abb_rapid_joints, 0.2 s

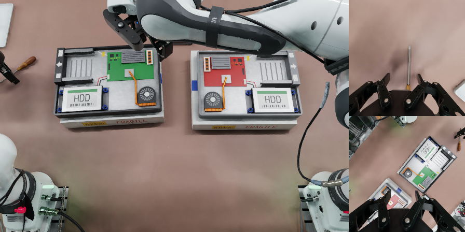R joints 43 31 24 -64 -11 94 -69, 363 84 372, 0 2 -100, 71 70 2, 74. L joints 53 29 -30 -130 30 149 -133, 479 709 16, -3 -1 -100, 73 68 -3, 84. Camera -95 19 1042, 35 0 -94, 0 -100 0
T_ROB_R: MoveAbsJ [42.5,31.3,24.2,-64.0,-11.0,94.2,-69.1], vmax, fine, tool0;
T_ROB_R: g_MoveTo 74.3;
T_ROB_L: MoveAbsJ [53.3,28.9,-30.4,-130.1,29.9,149.2,-133.3], vmax, fine, tool0;
T_ROB_L: g_MoveTo 84.0;

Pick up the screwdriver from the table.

T_ROB_R: MoveAbsJ [44.3,34.8,23.6,-59.8,-12.5,92.0,-68.7], vmax, fine, tool0;
T_ROB_R: g_MoveTo 74.6;
T_ROB_L: MoveAbsJ [51.8,30.6,-29.1,-128.4,31.3,150.8,-134.8], vmax, fine, tool0;
T_ROB_L: g_MoveTo 83.8;
